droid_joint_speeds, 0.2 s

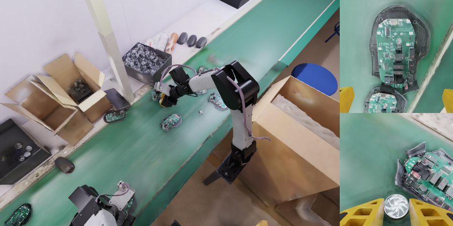R joints -9 118 64 -6 -29 -38, 456 -216 18, 51 42 -75, 61 -79 -2, 24. L joints 8 80 45 -55 0 83, 207 261 59, -1 0 -100, -96 -27 1, 90. Camera 80 115 811, 33 -34 -88, -72 -70 0

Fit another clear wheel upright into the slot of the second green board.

[0.00, -0.27, -0.02, 0.00, 0.03, -0.02, 0.80, 0.00, 0.00, 0.00, 0.00, 0.00, 0.00, 0.05]
